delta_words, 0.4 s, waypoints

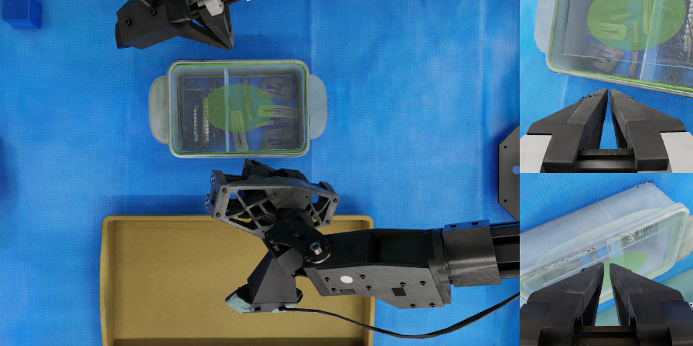R 1 590 1, -33 85 41, -91 -41 10, 0. L -31 589 168, 46 75 -48, -88 43 -19, 0. Camera 699, 2 100 0, 100 -2 0

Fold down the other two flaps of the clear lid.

R right 54 up 16 away 37 tipnear 28 cw 19 tipleft 30 L left 59 up 16 near 36 tipnear 23 ccw 40 tipright 6
